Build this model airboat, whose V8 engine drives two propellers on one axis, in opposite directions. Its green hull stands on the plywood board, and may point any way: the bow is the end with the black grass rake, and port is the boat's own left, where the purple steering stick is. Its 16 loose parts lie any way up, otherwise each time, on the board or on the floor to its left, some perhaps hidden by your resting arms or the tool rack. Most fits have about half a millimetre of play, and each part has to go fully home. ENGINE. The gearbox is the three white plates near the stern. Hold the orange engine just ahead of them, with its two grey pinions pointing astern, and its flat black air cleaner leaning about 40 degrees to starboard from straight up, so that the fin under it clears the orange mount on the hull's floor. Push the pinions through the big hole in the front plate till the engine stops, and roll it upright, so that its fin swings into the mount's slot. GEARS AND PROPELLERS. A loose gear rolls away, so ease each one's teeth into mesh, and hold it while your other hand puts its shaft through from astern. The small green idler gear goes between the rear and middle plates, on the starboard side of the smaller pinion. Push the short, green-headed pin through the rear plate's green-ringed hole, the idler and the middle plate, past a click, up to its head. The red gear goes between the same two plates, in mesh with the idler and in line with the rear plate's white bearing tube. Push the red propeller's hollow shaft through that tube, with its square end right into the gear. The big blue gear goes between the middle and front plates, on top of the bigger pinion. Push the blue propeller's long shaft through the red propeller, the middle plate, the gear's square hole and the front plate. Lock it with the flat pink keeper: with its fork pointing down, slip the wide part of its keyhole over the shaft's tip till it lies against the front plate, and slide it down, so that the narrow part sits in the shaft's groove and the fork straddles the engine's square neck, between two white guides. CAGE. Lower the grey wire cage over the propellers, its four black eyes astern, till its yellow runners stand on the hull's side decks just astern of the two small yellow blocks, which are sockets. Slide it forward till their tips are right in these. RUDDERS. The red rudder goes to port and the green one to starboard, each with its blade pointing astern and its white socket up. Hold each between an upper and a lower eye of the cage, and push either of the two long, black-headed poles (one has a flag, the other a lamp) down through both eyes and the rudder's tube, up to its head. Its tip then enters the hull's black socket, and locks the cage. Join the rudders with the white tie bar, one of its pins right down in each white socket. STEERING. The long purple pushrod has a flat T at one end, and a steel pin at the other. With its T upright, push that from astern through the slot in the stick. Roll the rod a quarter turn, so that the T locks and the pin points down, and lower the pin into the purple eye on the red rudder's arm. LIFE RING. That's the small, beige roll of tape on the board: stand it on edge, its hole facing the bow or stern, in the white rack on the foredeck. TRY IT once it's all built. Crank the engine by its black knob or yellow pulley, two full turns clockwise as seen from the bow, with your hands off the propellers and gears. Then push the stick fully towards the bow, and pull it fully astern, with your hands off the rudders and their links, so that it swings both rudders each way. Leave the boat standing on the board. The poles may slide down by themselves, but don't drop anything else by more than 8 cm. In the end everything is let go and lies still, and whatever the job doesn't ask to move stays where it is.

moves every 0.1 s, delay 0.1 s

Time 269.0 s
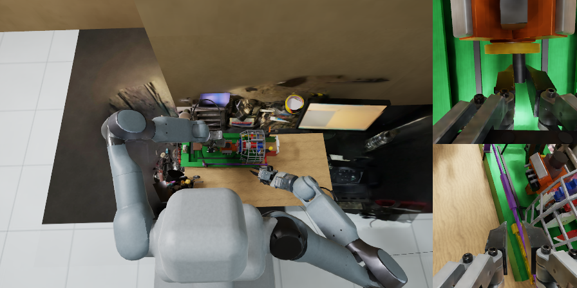C573 R538794306436566539524469592016e622705204 L495816338527596499499500400012e417677318

L500493516
L500489513
L500486509
L500486502e493495497
L500487498e492495497
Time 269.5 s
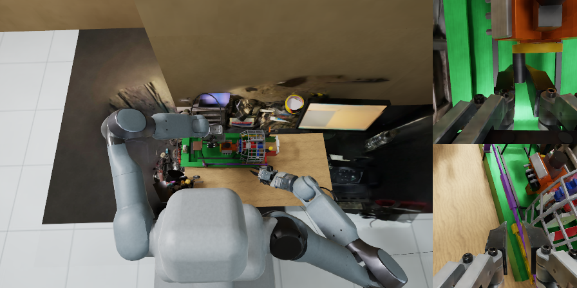C573 R538794306436566539524469592016e622705204 L495812343527596500499500400012e417675318

L501489494
L500491492
L500495493
L501497494
L501498497
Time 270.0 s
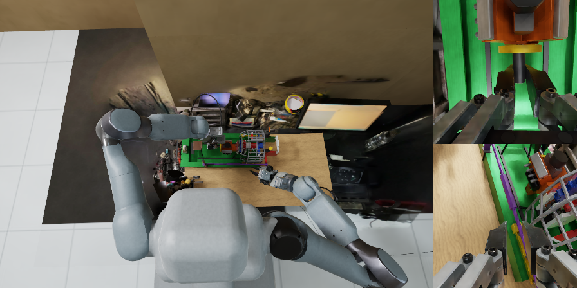C573 R538794306436566539524469592016e622705204 L495808340527596500499500400012e414673317

L501498499
L500498501
L500498501
hold
hold
